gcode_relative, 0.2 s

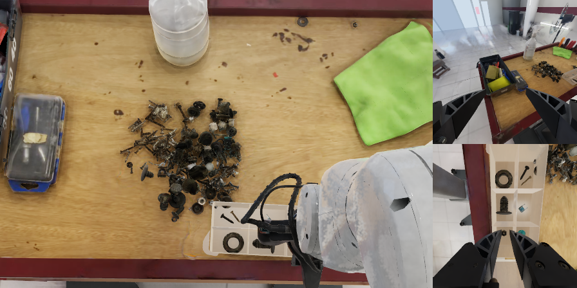R 250 -155 33, 0 7 -100, 100 -3 0, 17. L 259 414 233, 75 -30 -59, -39 -92 -2, 90. Camera 162 -24 918, 26 0 -96, 2 -100 0

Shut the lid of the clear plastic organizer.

T1 G91 G1 X-0.2 Y0.0 Z7.2
